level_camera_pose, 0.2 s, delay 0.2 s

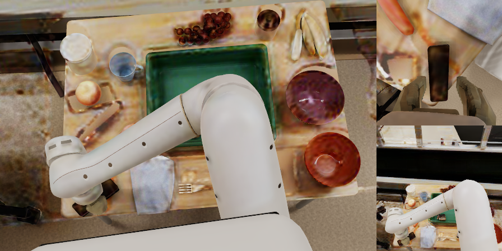R -240 1212 207, 0 100 0, 62 0 -79, 63. Camera 1250, 0 95 31, 100 0 0
R440803302500600500562500421063

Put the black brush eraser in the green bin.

R440808302500600500562500421064
